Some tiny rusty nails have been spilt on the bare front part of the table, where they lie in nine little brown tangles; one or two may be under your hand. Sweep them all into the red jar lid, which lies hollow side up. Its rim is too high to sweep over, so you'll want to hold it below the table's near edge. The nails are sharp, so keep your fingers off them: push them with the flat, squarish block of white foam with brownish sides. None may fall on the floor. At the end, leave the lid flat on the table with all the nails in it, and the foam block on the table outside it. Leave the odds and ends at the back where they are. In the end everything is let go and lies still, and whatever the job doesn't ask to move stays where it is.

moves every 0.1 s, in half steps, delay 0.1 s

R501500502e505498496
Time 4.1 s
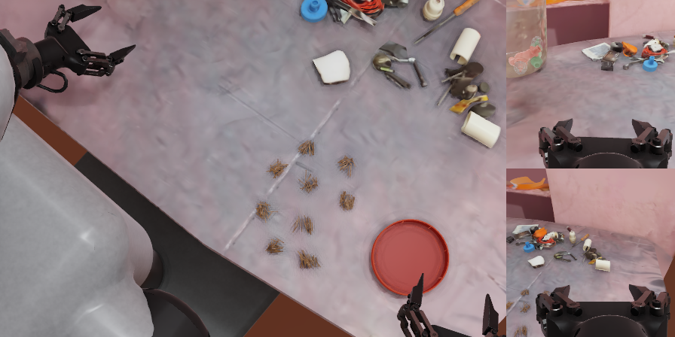C579 R569753260525557579596498471090e464737186 L445792365561557555567501426089e335720270

R504500507499494498500e514492486
R507502518496486495500e530482470
R510506525495480494500e547470456
R510510531495476494500e561458445
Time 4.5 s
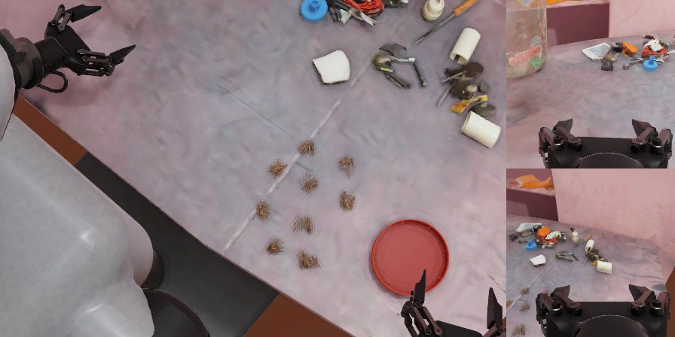C579 R570753263520557580598495479090e470734181 L445792365561557555567501426089e335720270

R509516536492472494500e574444439
R505524540489470496500e588432437
R500532544490468498500e601420440
R496542542489466499500e612408447
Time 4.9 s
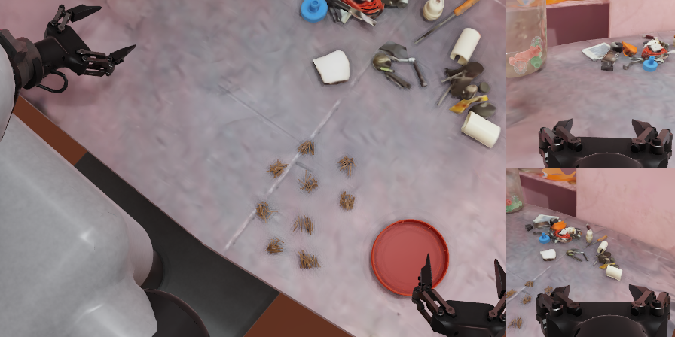C579 R572756272507559581600490498090e486721171 L445792365561557555567501426089e335720270

R492554538486466501500e620398457
R490560532484468503500e626390473
R488570523484472506500e627384491
R487576513482476507500e627382509
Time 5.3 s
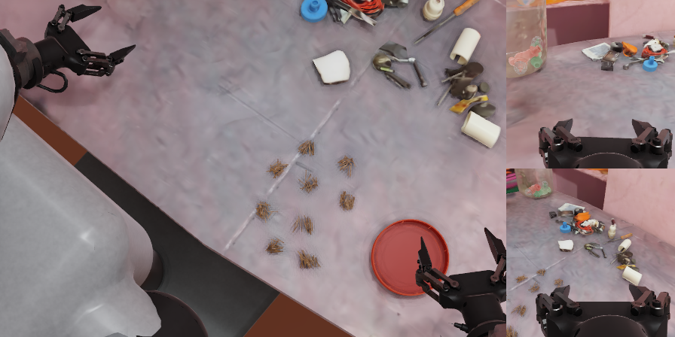C579 R571766280490564576598492519090e509702165 L445792365561557555567501426089e335720270

R493582501479478507500e625384529
R496580493478480505500e621390545
R506578485478484502500e612398560
R512574480479488499500e601408572
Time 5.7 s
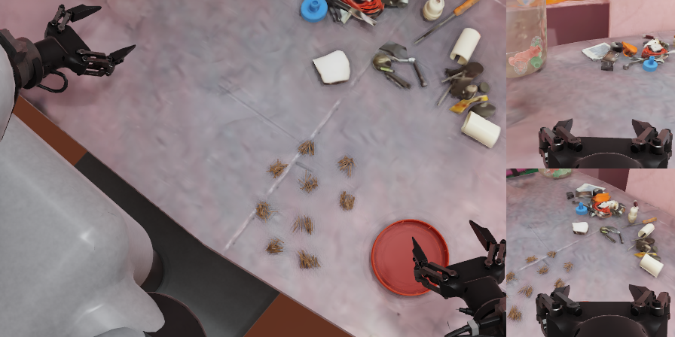C579 R570779281480570568595497530090e529683170 L445792365561557555567501426089e335720270

R518570475479490499500e590418581
R520562473480490498500e579432585
R525554474481490495500e566446583
R527542480485492494500e553456576
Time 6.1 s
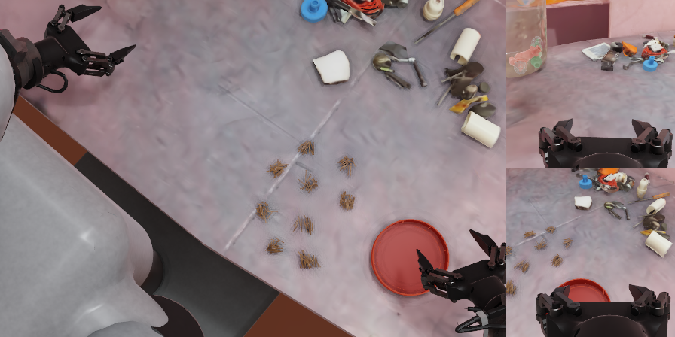C579 R575792277477579558593500536090e546668186 L445792365561557555567501426089e335720270

R527530485488494495500e539466566
R518522488491496495500e528476549
R509514492495498497500e516486531
R505506496e506494513
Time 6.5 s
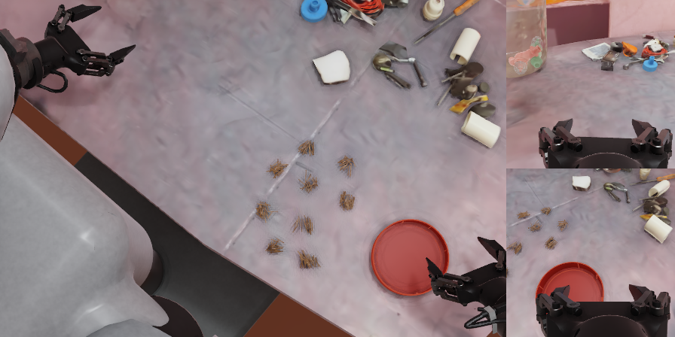C579 R579796275479582553592499539090e552662196 L445792365561557555567501426089e335720270

hold
hold
hold
hold
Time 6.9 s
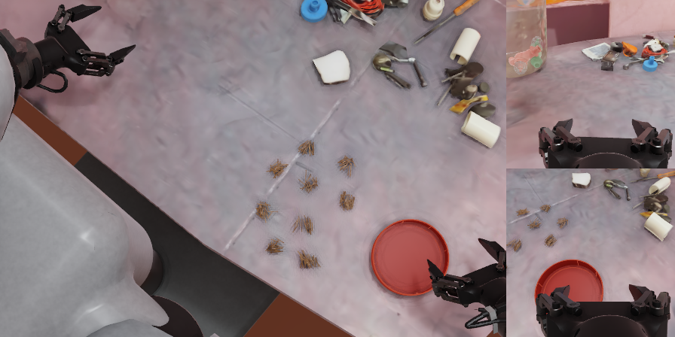C579 R580797275479583552592499539090e553662198 L445792365561557555567501426089e335720270

R500512503500500500485
R502522506500500500485
R501532504498498501473
R501534502498498501481
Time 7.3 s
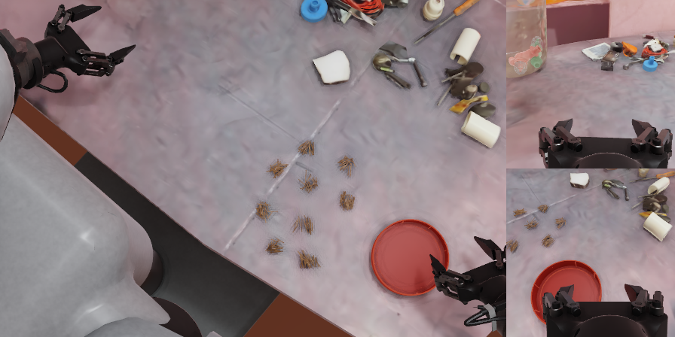C579 R580799276479582553592499538075e555662201 L445792365561557555567501426089e335720270

R501534502497500500473
R501534502497500500482
R498534507498498501477
R497538505497498500485
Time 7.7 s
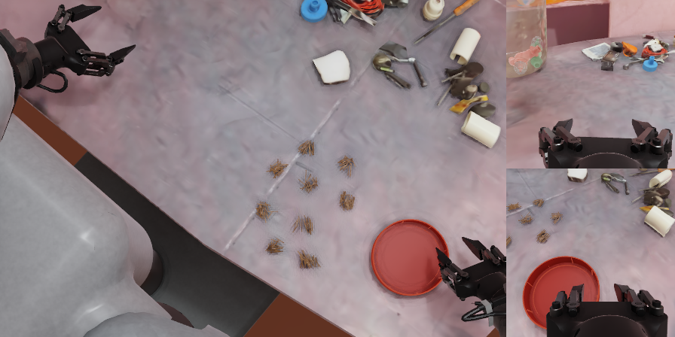C579 R581806278479582553592499539042e558665210 L445792365561557555567501426089e335720270

R494542505497500500483
R492542506498500501489
R494528502498498501469
R497512500498498501474
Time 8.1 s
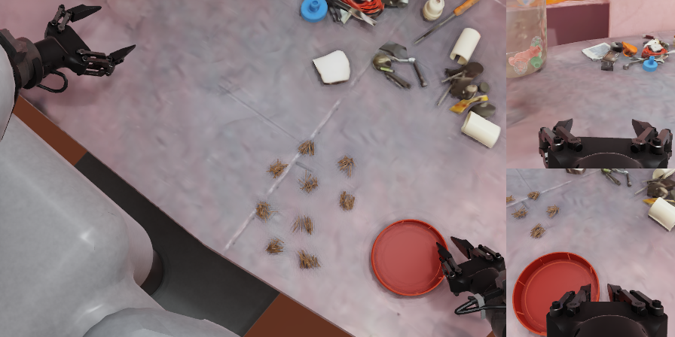C579 R580812279478583552592500539016e560668216 L445792365561557555567501426089e335720270

R500502500500500500485
hold
hold
hold
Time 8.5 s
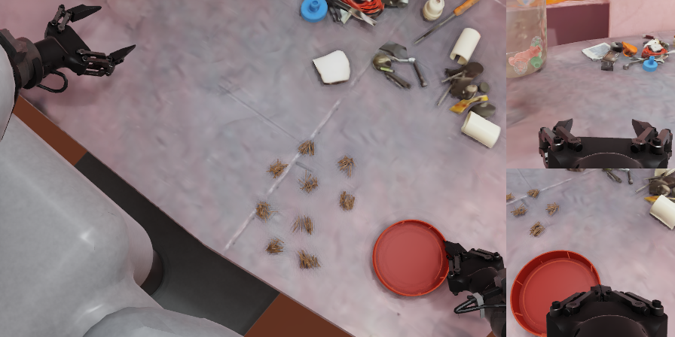C579 R580813279478583552592500539001e560668216 L445792365561557555567501426089e335720270

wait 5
R493474504
R487448506
R459442526
R434452542503504500500
R398470559
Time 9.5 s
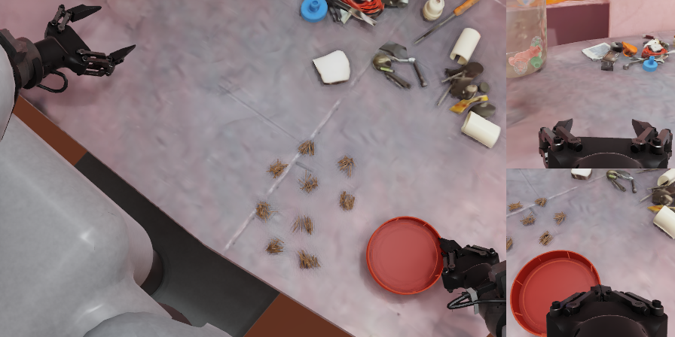C579 R572805282479584551592500538001e558663209 L445792365561557555567501426089e335720270

R385484564503504500500
R371492563501504502500
R368494560
R368496560503502503500
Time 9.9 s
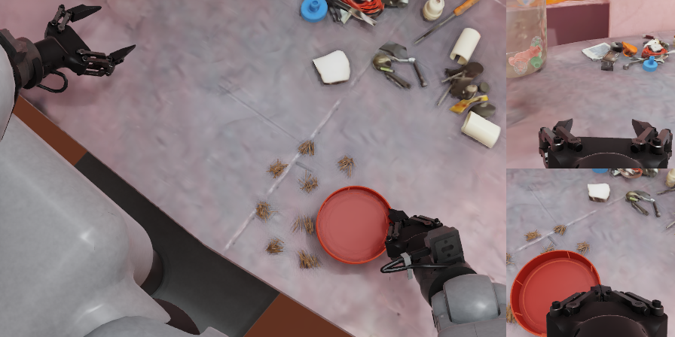C579 R550803294482583552594499535001e558661208 L445792365561557555567501426089e335720270

R368498560
R361500555498502504500
R363500557
R360500556500500503500
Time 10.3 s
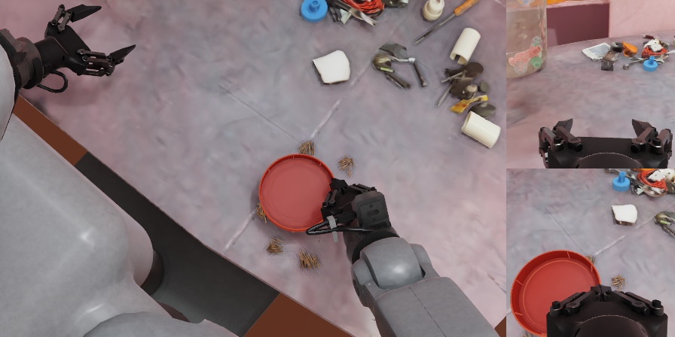C579 R527802306484583554595498531001e561664219 L445792365561557555567501426089e335720270

R361502555
R366508549498498504500
R375512547498500504500
R412528529
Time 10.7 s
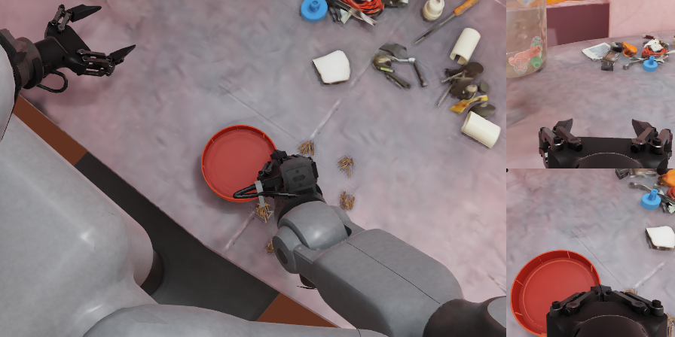C579 R507803316486583554596498528001e563671235 L445792365561557555567501426089e335720270

R441542513
R481550503
R493548501
R499528498
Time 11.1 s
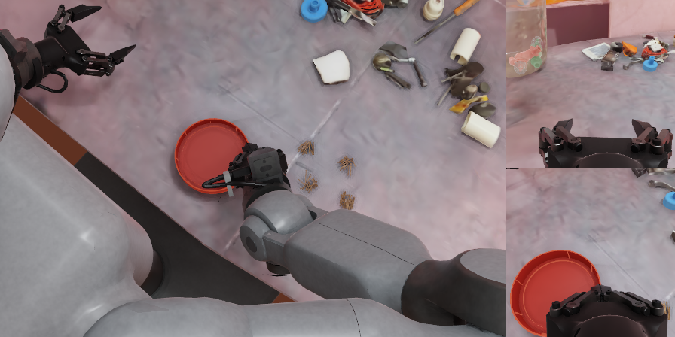C579 R498811319484583554596499529001e562679246 L445792365561557555567501426089e335720270

R496512498
R496502501
hold
hold
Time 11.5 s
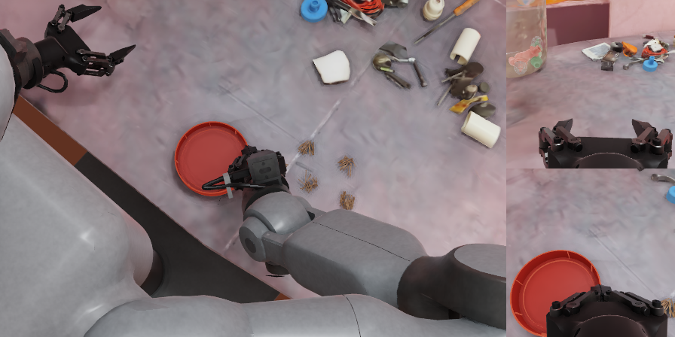C579 R497812319484583554596500529001e562681247 L445792365561557555567501426089e335720270

hold
R501500502500500500520
R500500500500500500520
R500500500500500500516
R500500500500500500505
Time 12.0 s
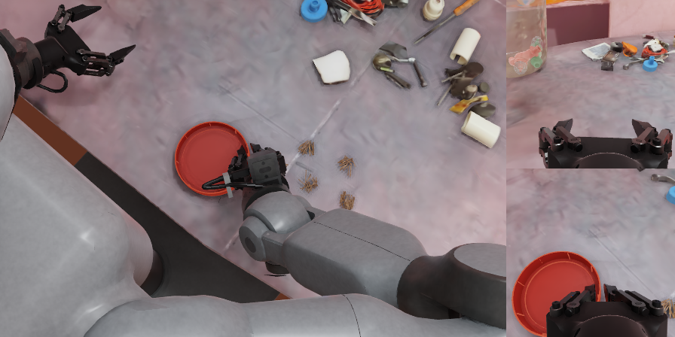C579 R497813319484583554596500529017e562681247 L445792365561557555567501426089e335720270

hold
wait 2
R500472500500500500510 L511504475500516500495
R500444500500500500510 L522508451500532500495
R525444521496498498520 L534520415500554503486
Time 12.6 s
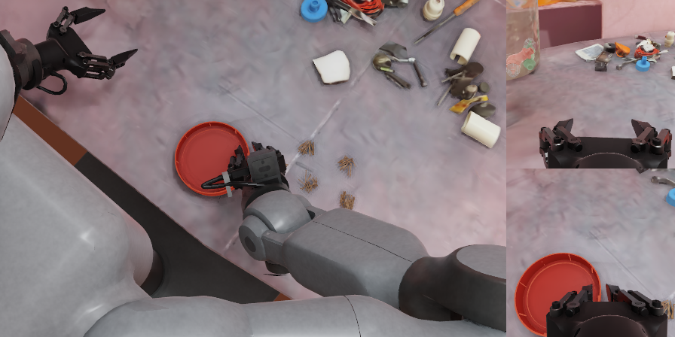C579 R497808319484583554595500530027e562678247 L448792360567556548558500419086e331719276

R550460539492496496515 L546524386500570503489
R586478572488494492522 L548526377500576503482
R604494588484492490515 L550524375498576501487
R617498603484490490522 L551524377498578501481
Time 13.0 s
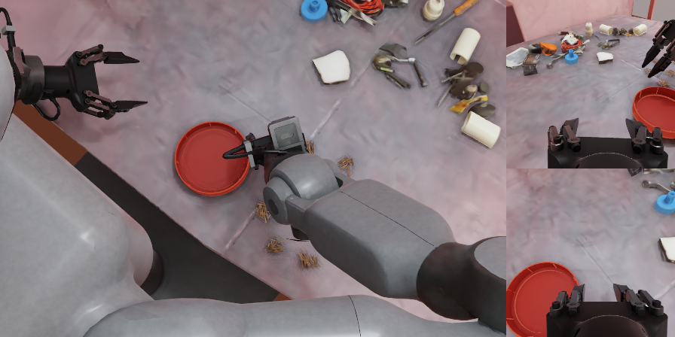C579 R510804328484589543594501534052e562669251 L458796335582557507508500400066e325718295

R614500603484490490515 L551526377501578502487
R609500597483492488521 L551524385501576502483
R600502589484492490514 L549522387500574500489
R572500568491494492513 L537516423500552500489
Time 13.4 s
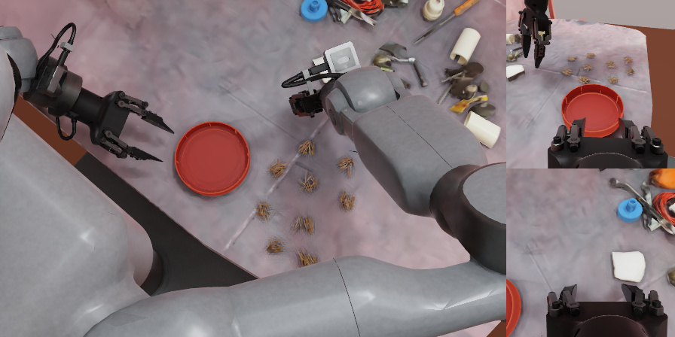C579 R530805346486594530592501540076e559664264 L468801309572558462454500411047e331727315

R550500544494496492506 L526512447500534500494
R520502517 L512508474500516500500
R506502508 L505502493
hold
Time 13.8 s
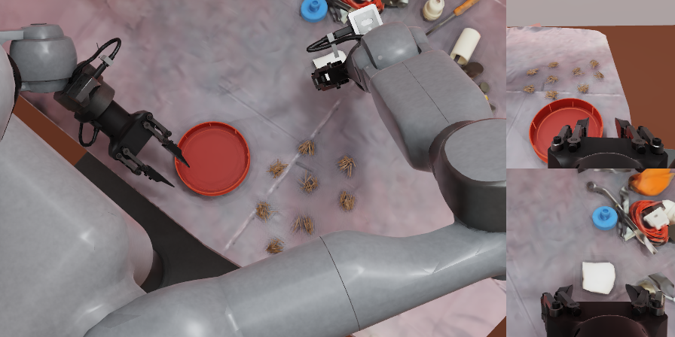C579 R536805352488596527591499542081e556663272 L471802303566558452442500419041e339733322

R499502496
R500502497
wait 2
R498516510 L508518494
R494530524500498500500 L518534488
R489538527501496502500 L523540486500500500490
R489540525 L521540488500500500490
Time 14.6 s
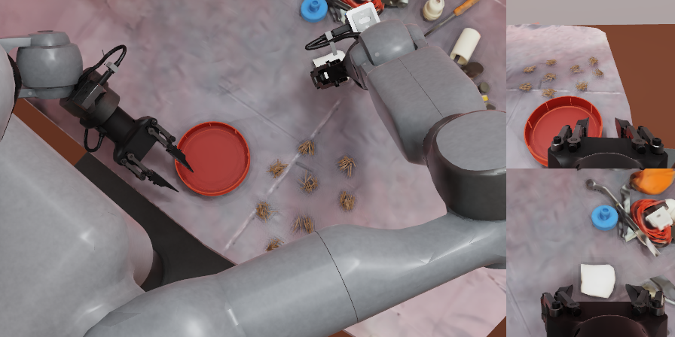C579 R536810355488596527590499543081e555667275 L474807301566558452441500419038e342735321

R496540511500498500491 L516536492500500500486
R497538505498498501491e488524523 L514534491498500501491
R498522501498500501460e492512515 L507520496501500502471
R500508500500500500460 L504506499500500500474
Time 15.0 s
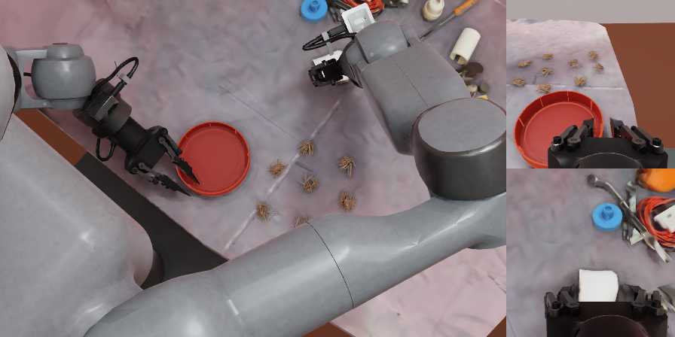C579 R535816356487596526590500544070e553671279 L476813299566558452441500419021e345738319

R498500501500500500460 L503498500500500500485
R500502500500500500460
R500502500500500500460
R499502498500500500460
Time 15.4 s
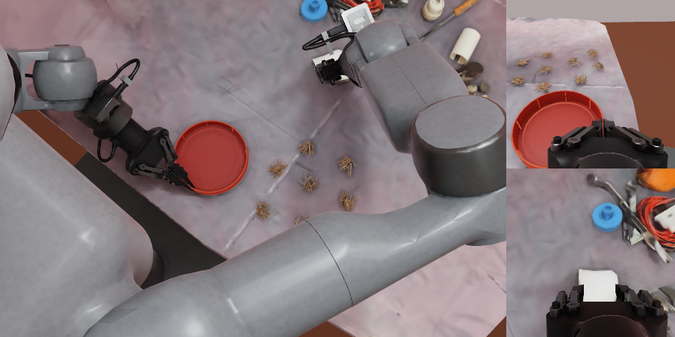C579 R535816357487596527590500544047e552671279 L476814299566558452441500419004e346738319

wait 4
R500474497 L502474490
R500448497 L505448481
R506450466501478492490 L511450441500516497497
R506468432500454484490 L513470409500532497497
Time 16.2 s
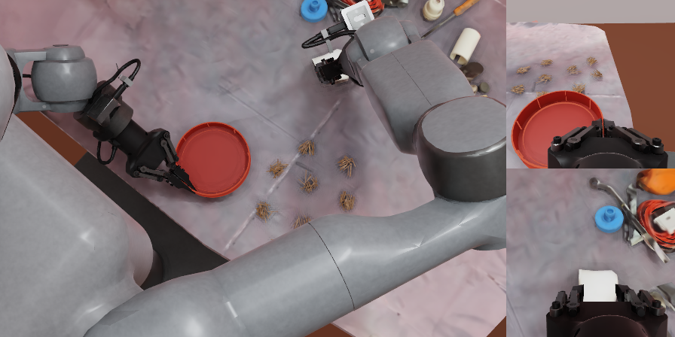C579 R535811355487596526588499547047e553667278 L477808295564558451439500420004e346739319

R503490388495436481490 L521486381500544497497
R508496374496428480490 L525494370500550497497
R510498367495426478490 L525500367500550497497
R508498366494426477490 L524502366502550499497
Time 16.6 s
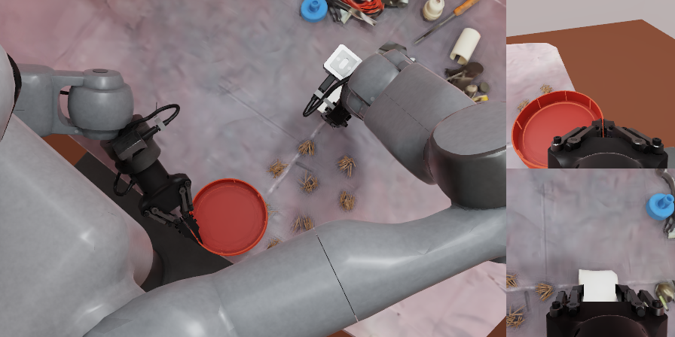C579 R536809334491598519556489582047e554655275 L481805271547558433418501443004e359745321

R505496368492424481490 L521504366502550499497
R502498368492422484490 L524504366500552497497
R508498369490424485490 L517522392502542499497
R503498365487424487490 L515540415502534499497
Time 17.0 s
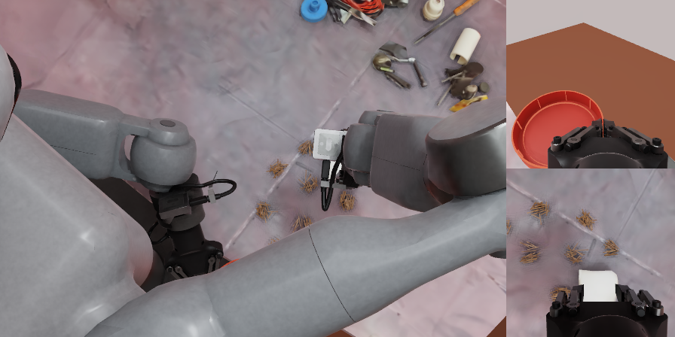C579 R538809305497599510494489599047e551646276 L487804241520557420402505479004e384752320

R505498371488426489490 L501570457501518502497e559502506
R505500374490426488490e490488510 L498586488e533498514
R503500407492448491490e502498493 L491586508
R496498439493472495490 L493568504
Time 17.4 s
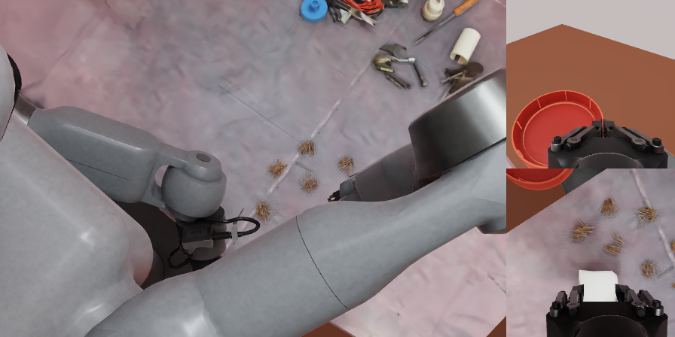C579 R539810282502600503446498584047e549642279 L487819236513558420401504487004e394753319

R500498474497488497490 L499534498
R497500490e505500491 L497514500
R500500500e507500486 L498502501
hold
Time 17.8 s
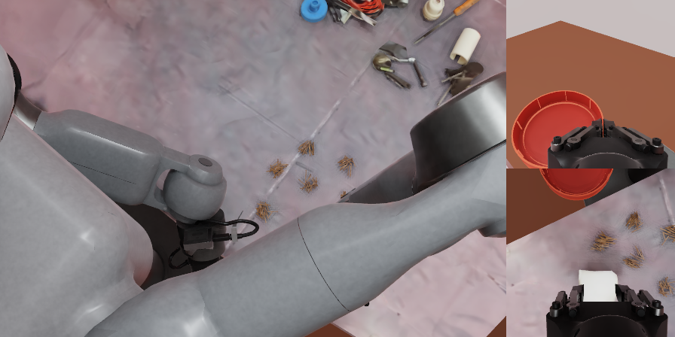C579 R539810278503600502442500581047e549643278 L487823236513558420401504487004e395753319

hold
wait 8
R491524495 L504500502500494500497
R482550491 L508500504500490500497
R458540475498490501490e516550494 L507498502500488500497
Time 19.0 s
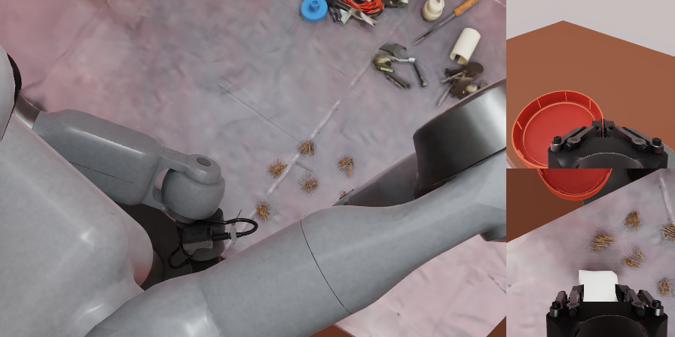C579 R538814278503600503442500581047e550645278 L487823236516558420401504483004e394753319

R441516466498480501490e512530493 L510498502500488500497
R428504461498460504490 L510498502500488500497e490498513
R423504457497440505490 L511498504500488500497e491498518
R435502440497472503490 L504498502
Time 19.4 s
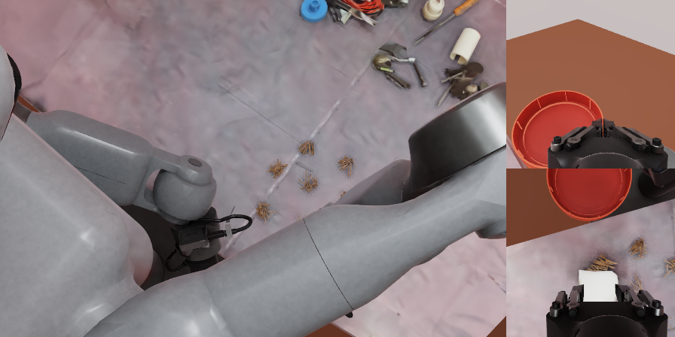C579 R529815274503600505425500567047e551651278 L489823237522558421403504475004e392753319

R441502422495514504490e533534449
R439502413495526504490e550540419
R436502429500524503490
R462482464498518504490 Le504498517
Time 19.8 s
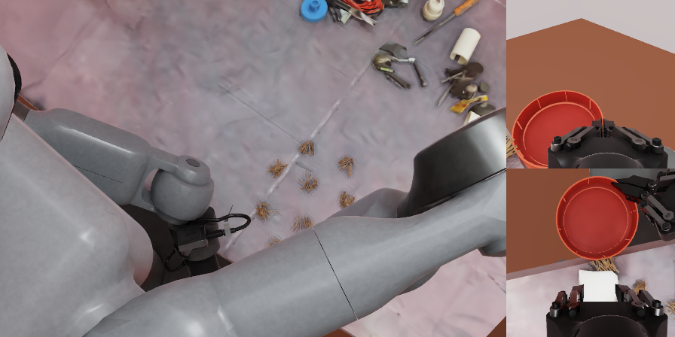C579 R519815262504600504427500568047e554656274 L489823237523558422403504474004e391753320

R496462498497514503490e518458441 Le507496521
R531470534500542497490e528460402 L483500511502498499497
R531488544503572500490 L468500518
R532500548503580500490 L456502526501496502497
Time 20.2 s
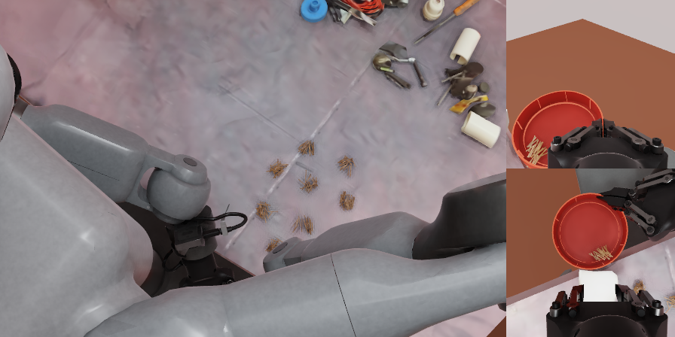C579 R518811261503600500445501584047e559654261 L487823238524558422404504473004e389753323

R535502549504580499490 L456498526500494500497
R534504550504580499490 L455496524500494500497
R532506541503580500490 L454498525498494501497
R509520529503546500490 L461494522
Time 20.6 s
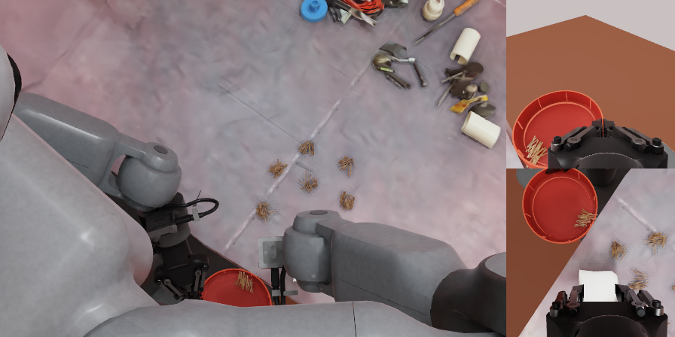C579 R526811271504600500507500600047e562658244 L477823244527559424405503469004e378750327

R487536513500514500490 L464496519499496498497
R460528502498498501490 L482496510
R445512506498492501490 L496498501
R442502512498466501490e491502583 L503496497
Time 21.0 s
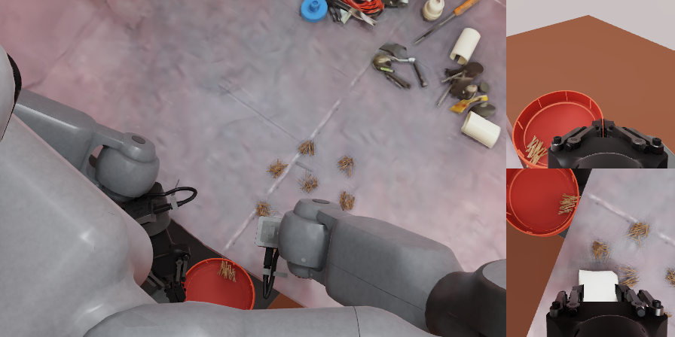C579 R522815274504600500512499599047e563664244 L472823247528559424405504468004e372748329

R449502517498440501490e481484615 L503496497
R456500513498428501490 L503496497
R452500508498428501490 L503496497
R438500491497442500490
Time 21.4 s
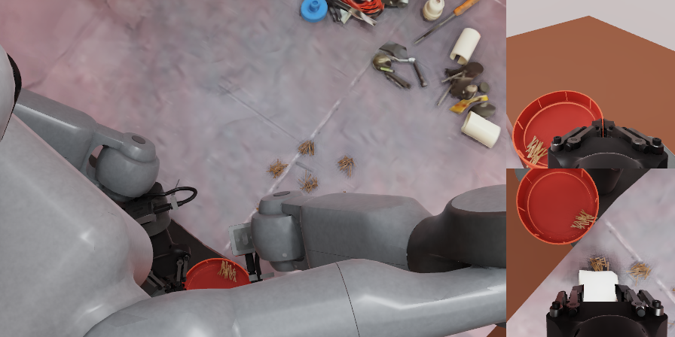C579 R512816278503600502466499594047e559664264 L472823247529558424405504468004e372748329

R427500478499452498490
R412502459498476501490
R404502444497496503490
R442482470495492504490
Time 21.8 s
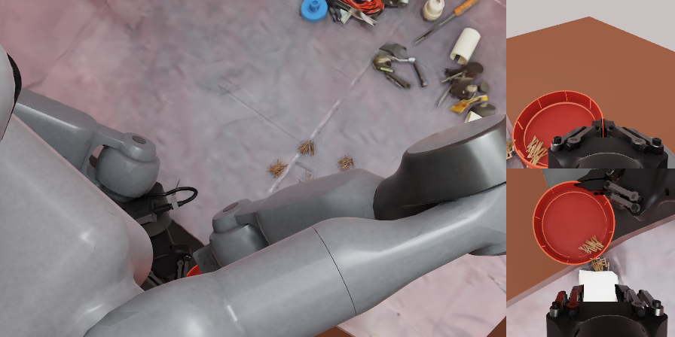C579 R498815273505600503450499586047e553666278 L472823247529558424405504468004e372748329

R483460501495482504490
R515468547502454499490
R510488559502428499490
R511500566500416497490e442452577
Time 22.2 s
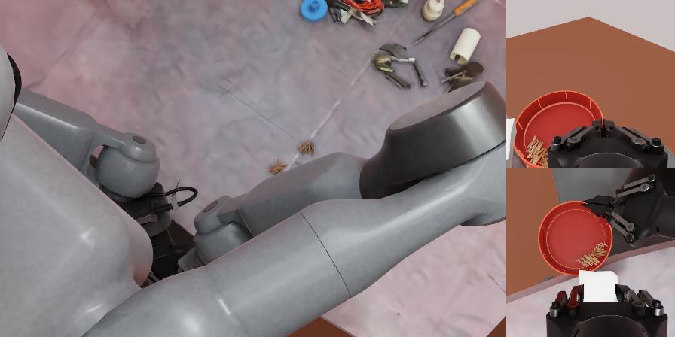C579 R494810277500600502426499567047e547661286 L472823247529558424405504468004e372748329

R512502568500414497490e449462558
R509502570503418497490
R506502570503418497490
R506502542502450499490e485488513 Le502500506
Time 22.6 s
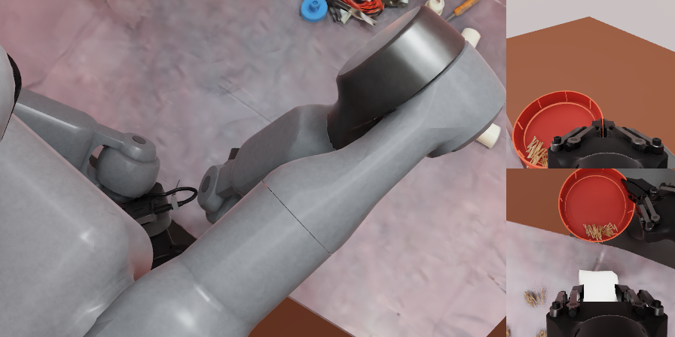C579 R495811289499600502401499512047e538654297 L472823247529558424405504468004e372748329

R508500519500486497490e530508473 Le502500506
R500502526501468502490
R496502527501468502490e505500496 Le500500500
R506502542503454497490e492494506
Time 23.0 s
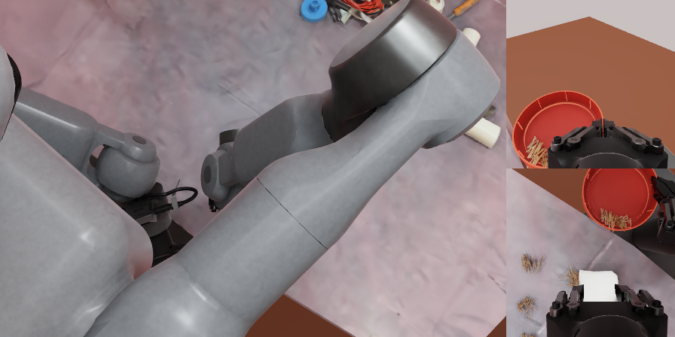C579 R496811295500600503400500490047e536652299 L472823247529558424405504468004e372748330

R497502528501466502490e506502495 Le500500500
R502502543502454499490
R500502528500466500490e503502497 Le500500500
R504502543502452499490e497500503
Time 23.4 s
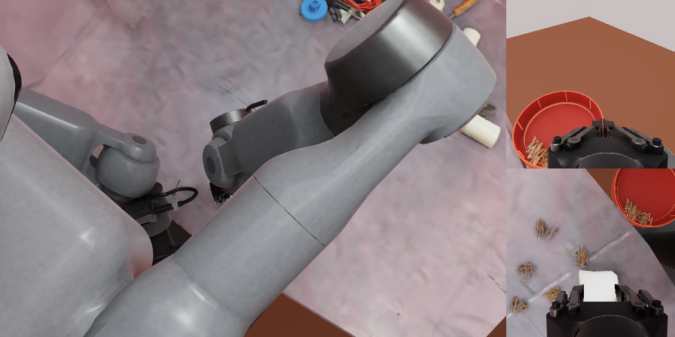C579 R496811300499600502407500463047e536652299 L472823247529558424405504468004e372748329

R503520519501468502490
R508534501502490499490
R516526463498502501490e545540460
R523512450498506501490e564530436
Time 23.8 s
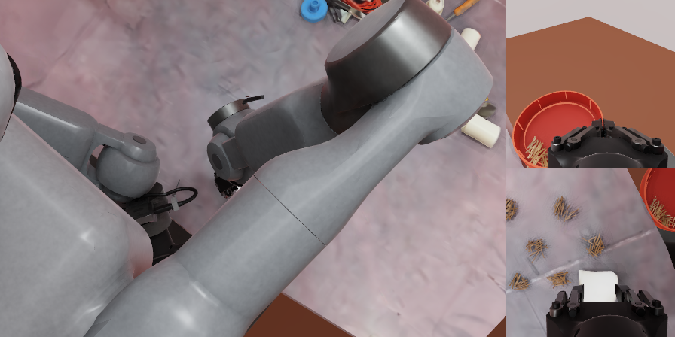C579 R497815303499600503415501447047e537655298 L472823247529558424405504468004e372748329

R526504460498538501490
R522502474498564501490
R522500482501572502490e554526424
R521500478500572503490e550528422
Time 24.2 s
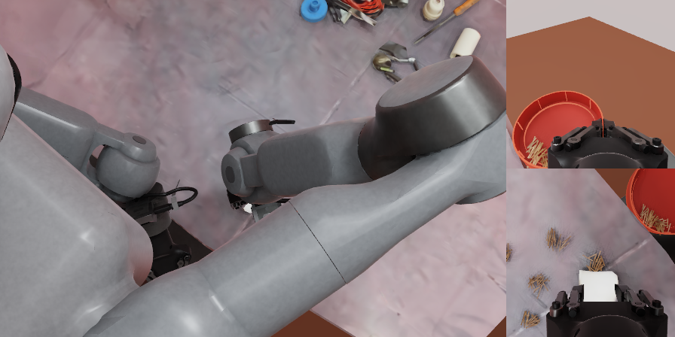C579 R504815297500600504402501481047e549660284 L472823247529558424405504468004e372748330

R515502472500572503490
R514502470498572501490
R503502456498570501490
R496502451500568503490
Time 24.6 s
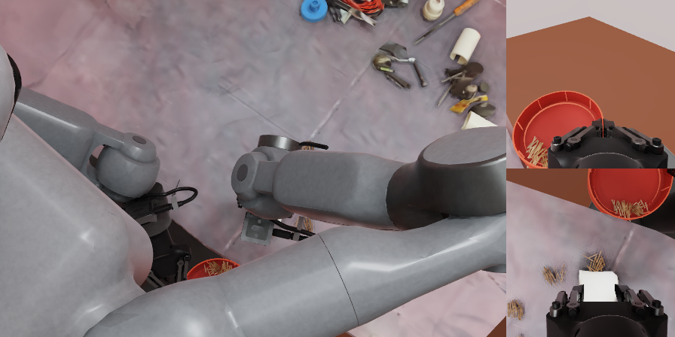C579 R507815292502600504403501526046e556665271 L472823247529558424405504468004e372748330

R471502428498558504490
R456502412498550501490
R431502401497528503490
R421502402495510504490
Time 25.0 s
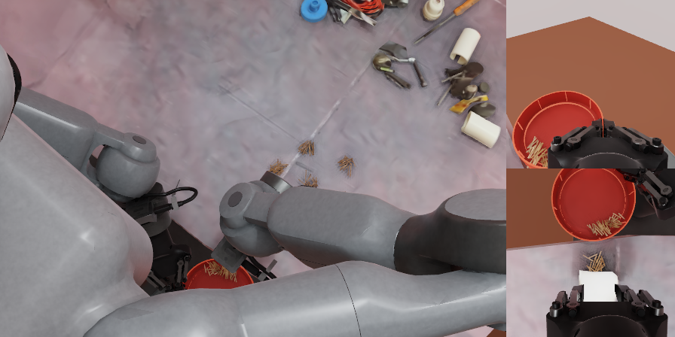C579 R501815278504600505421500562046e560672258 L472823247529558424405504468004e372748330

R469480447495512504490
R518458490495522504490
R580470530502554499490
R606490534504578499490
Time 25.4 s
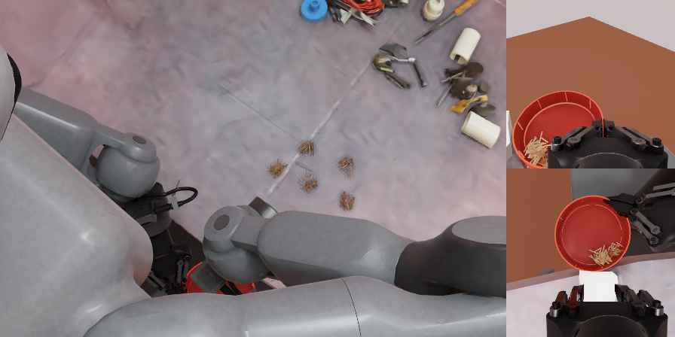C579 R500811272502600501430501571046e562672251 L472823247529558424405504468004e372748330

R624502530503588497490
R624504530502588499490
R621504530502588499490
R622504529500588497490
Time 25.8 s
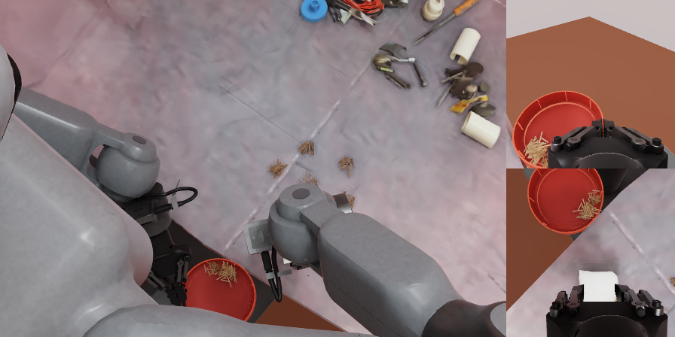C579 R524811278502600500490500600046e563670229 L472823247529558424405504468004e372748330

R596504522502570499490
R576502520502552499490
R538502505500528500490
R515502503500508497490
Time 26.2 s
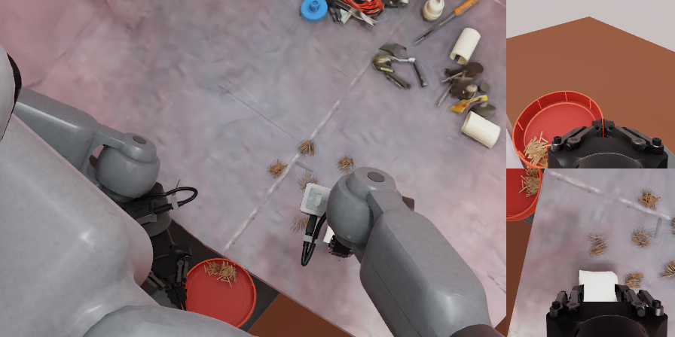C579 R540811282503600500528500596046e562671222 L472823247529558424405504468004e372748330

R497502497
R496502498
hold
hold
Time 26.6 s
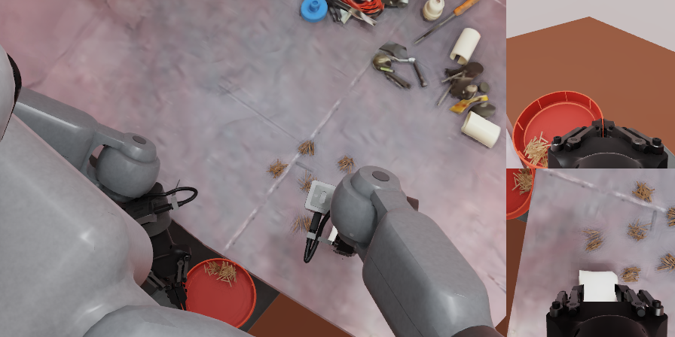C579 R540811282504600499529500596046e562672223 L472823247529558424405504468004e372748330

hold
R491518502
R482534507500502500490
R461526512498496501490
R446510519498488501490
R443502529500458503490
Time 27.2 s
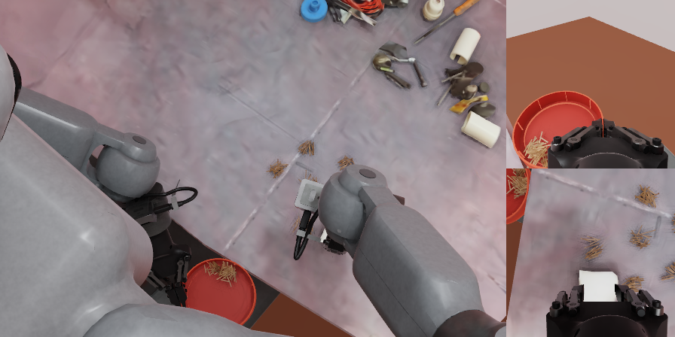C579 R534815285504600499527500596046e562674229 L472823247529558424405504468004e372748330

R449502529500434503490
R454500523498426501490
R452500517498426501490
R445500506498426501490
